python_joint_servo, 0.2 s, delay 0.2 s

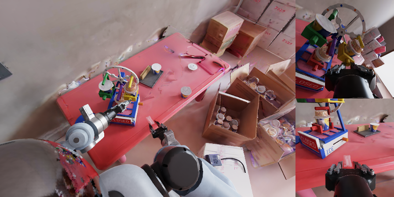R joints -125 69 46 133 31 -7 13, 280 -358 18, 85 -14 -50, -17 -99 0, 36. L joints 2 -71 44 -116 -116 9 -43, 375 -276 216, 31 -86 -40, -49 -51 71, 16. Camera -22 -100 883, 44 -33 -83, -59 -81 0
right.servo_j([-2.175, 1.208, 0.799, 2.315, 0.539, -0.116, 0.227])
right.gripper.move(0.036)
left.servo_j([0.029, -1.243, 0.772, -2.019, -2.032, 0.159, -0.756])
left.gripper.move(0.016)

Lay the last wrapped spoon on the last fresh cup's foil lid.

right.servo_j([-2.143, 1.190, 0.799, 2.296, 0.547, -0.132, 0.221])
left.gripper.move(0.000)
